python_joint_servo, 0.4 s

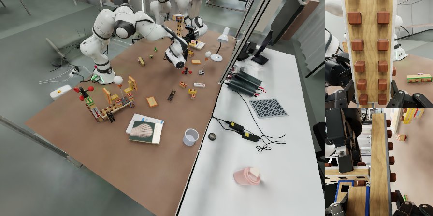R joints 6 41 24 -99 70 104 -46, 450 -16 208, -48 87 -15, 11 -12 -99, 76. L joints -58 42 40 -100 -97 77 144, 462 31 247, -48 -86 -17, -85 50 -17, 64. Camera 865 -1173 860, -23 55 -80, 89 46 6
right.servo_j([0.099, 0.724, 0.426, -1.726, 1.223, 1.811, -0.800])
right.gripper.move(0.076)
left.servo_j([-1.004, 0.732, 0.707, -1.748, -1.689, 1.336, 2.517])
left.gripper.move(0.064)

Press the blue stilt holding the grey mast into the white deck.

right.servo_j([0.099, 0.735, 0.428, -1.704, 1.210, 1.801, -0.774])
right.gripper.move(0.035)
left.servo_j([-1.006, 0.730, 0.708, -1.751, -1.689, 1.338, 2.516])
left.gripper.move(0.024)
